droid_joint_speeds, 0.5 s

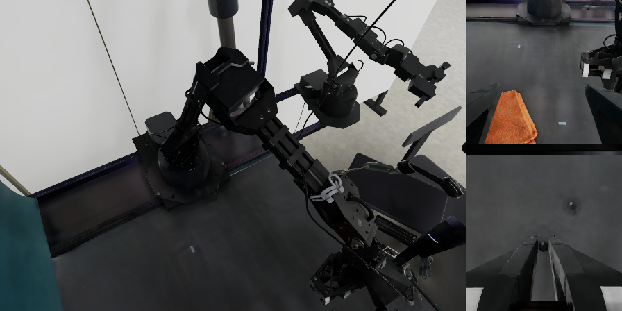R joints 21 24 6 -7 48 26, -151 -20 45, 2 22 -98, 100 -3 1, 7. L joints 0 -55 68 -2 -15 1, 0 182 275, 0 -98 -20, -100 0 2, 66. Camera 122 -2 712, -30 -52 -80, -86 50 0

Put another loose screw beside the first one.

[-0.03, 0.09, -0.08, 0.02, -0.01, -0.09, 1.00, 0.00, 0.00, 0.00, 0.00, 0.00, 0.00, 0.00]
